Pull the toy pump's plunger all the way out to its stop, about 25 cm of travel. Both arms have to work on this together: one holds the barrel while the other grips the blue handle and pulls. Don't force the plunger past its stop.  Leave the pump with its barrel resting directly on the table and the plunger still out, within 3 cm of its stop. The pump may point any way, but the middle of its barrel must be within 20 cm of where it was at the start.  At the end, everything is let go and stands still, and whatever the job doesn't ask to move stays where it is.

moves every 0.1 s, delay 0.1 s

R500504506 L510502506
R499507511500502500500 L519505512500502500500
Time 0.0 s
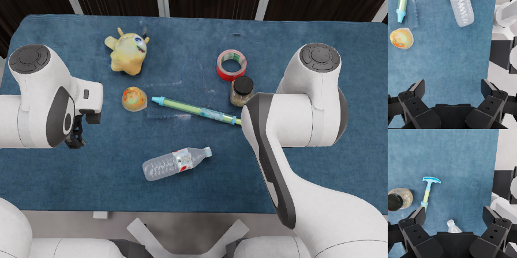C570 R553723333502600499501499400085e551637216 L427722332499600500500500400085e426637215

R499517523500504500490 L541510525500504500493
R498526533499506500490 L560516536499505499493
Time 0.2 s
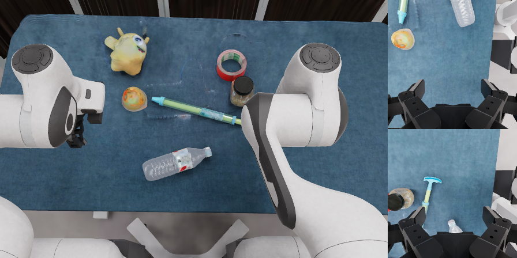C570 R553723335502600501500501400084e551636217 L430722334499600501498501400085e426636216

R497536539498507500484 L572523544498505499489
R497543541497508501493 L577527549497505499500
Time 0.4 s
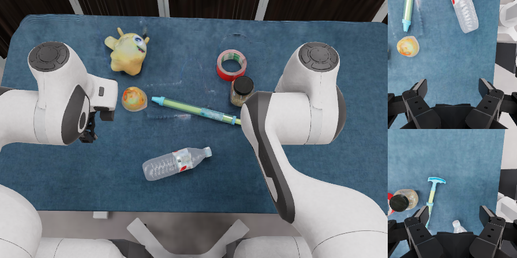C570 R553726339502600502497502400075e551635221 L440724339499600503494503400078e427634221

R497546541497508501487 L577531550497505499492
R497547539497508501493 L575533551496505498500
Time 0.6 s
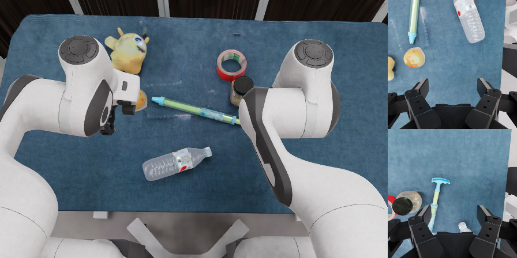C570 R553732344502600502494502400068e551632229 L451727345498600503490503400074e428632231

R497548535497508501488 L573536550496505498492
R497549532497509501494 L572537549497504498495
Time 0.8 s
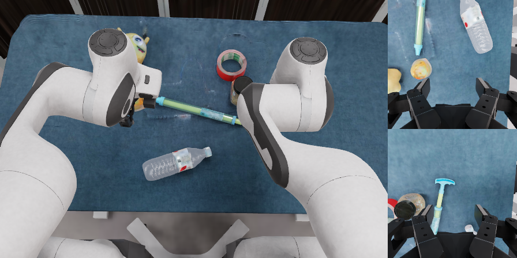C570 R553738349502600501491501400061e551630237 L462732351498600502487502401070e430630242

R497550528498509501488 L570541547497504498491
R497552525498509501493 L568545546498505499495
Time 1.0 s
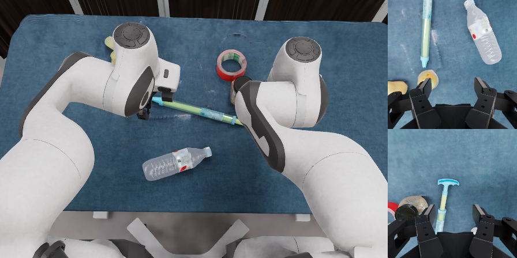C570 R553745353502600501487501401055e551629245 L473737357500600502484502401065e432630253

R497553521498509501487 L564551544498505500491
R497554518498509501493 L560556543499505501495
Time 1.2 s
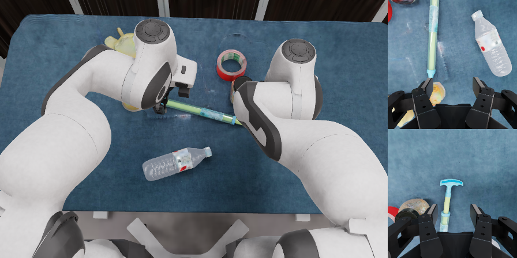C570 R553752355502600501484501401048e551629252 L482743362501600501481501402061e435631264

R498555516499509502494 L554565540499505501500
R498556514499508502500 L548572536499506500500
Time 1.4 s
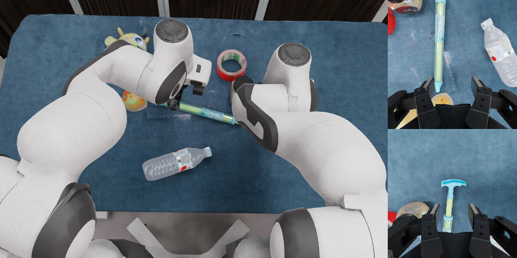C570 R552759357501600501480501402042e551630259 L491751367501600501478501403056e438634275

R499552511499508502500 L536572528499505500500
R498548508499507501500 L525569522499504500500
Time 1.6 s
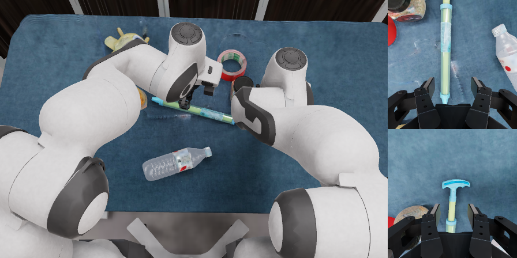C570 R553766358501600501477501403042e551631266 L497762371501600500474501403056e441639285

R498538506499506501500 L514554515
R498529505499505501500 L506540511500502501500
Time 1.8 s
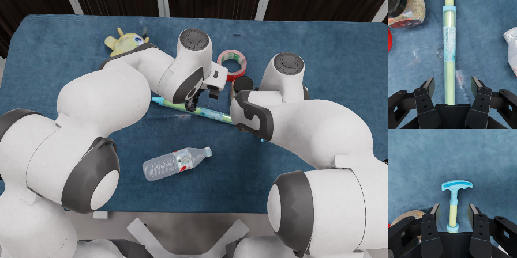C570 R553772359501600500475501403042e552632271 L500772373502600499472500404056e443643292

R498519504499504501500 L502522509
R498511505500503501500 L500509507
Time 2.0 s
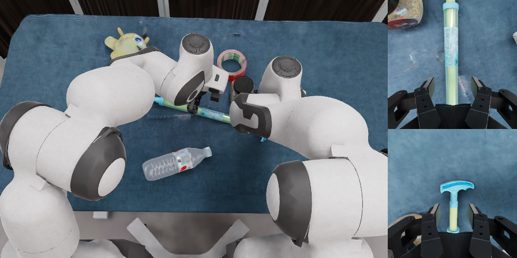C570 R553775359501600500473500404042e552633274 L501777373502600498471499404056e444646296

R499507505 L500502506
R499505504 L500500504
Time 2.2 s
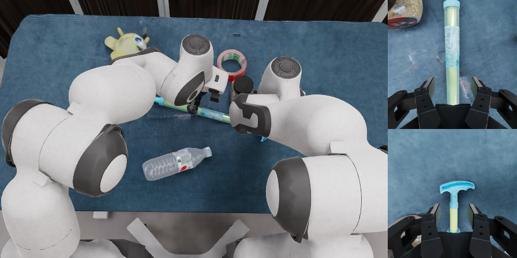C570 R553775359501600500473500404042e552633275 L501777374502600498471499404056e444646296

R499506503 L499501503
R499506503 L499502502
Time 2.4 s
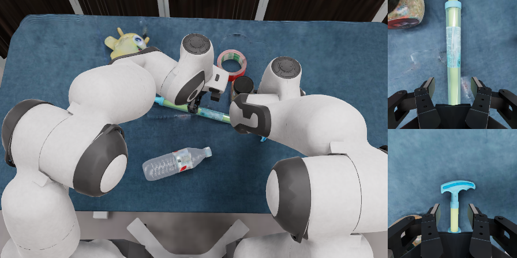C570 R553775359501600500473501404042e552633275 L501776374502600499471500404056e444646296

R498506503 L499502502
R498506502 L500502501
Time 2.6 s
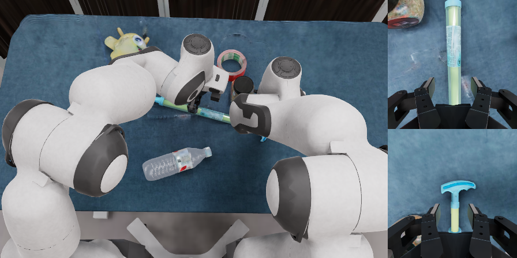C570 R553775359501600500472501404042e552633275 L501777375501600500471500404056e444646296

R498504502 L500501501
R499502501
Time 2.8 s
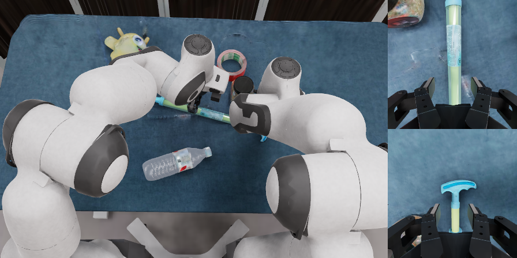C570 R552776360500600500471500404042e552633276 L501777375501600500471500404056e444646296

hold
hold
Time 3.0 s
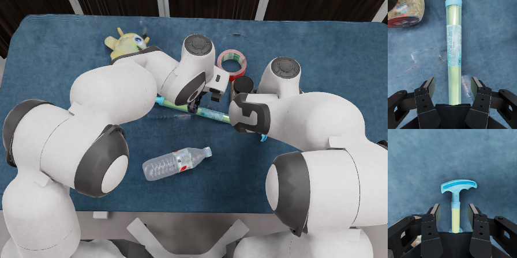C570 R552777360500600500471500404042e552634277 L501777375501600500471500404056e444646296

hold
hold
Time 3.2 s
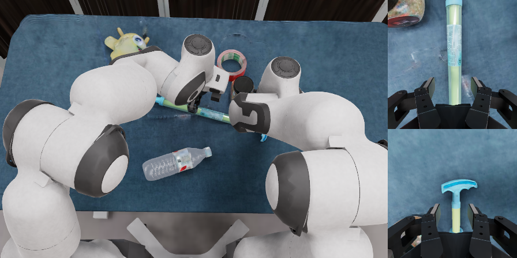C570 R552777360500600500471500404042e552634277 L501777375501600500471500404056e444646296

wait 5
R499507497 L499509498
R498516495 L498517497
R498527494 L498528496
